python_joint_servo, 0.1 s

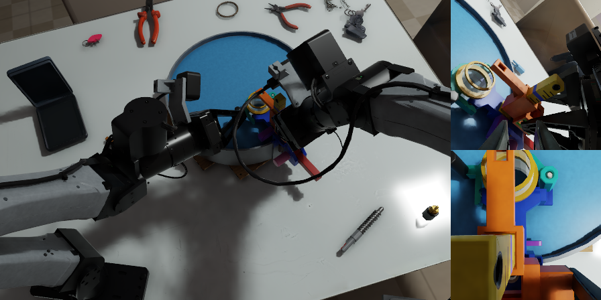R joints 42 96 66 -31 -1 -2, 302 -28 110, 34 33 -88, 69 -73 0, 60. L joints -35 70 18 36 11 -45, 276 73 157, 67 -69 -28, -33 -61 72, 20. Camera -88 -1 737, 46 12 -88, 13 -99 -7
right.servo_j([0.725, 1.679, 1.150, -0.544, -0.023, -0.027])
right.gripper.move(0.060)
left.servo_j([-0.604, 1.214, 0.306, 0.623, 0.187, -0.790])
left.gripper.move(0.020)

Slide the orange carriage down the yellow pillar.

right.servo_j([0.725, 1.689, 1.127, -0.514, -0.026, -0.024])
right.gripper.move(0.046)
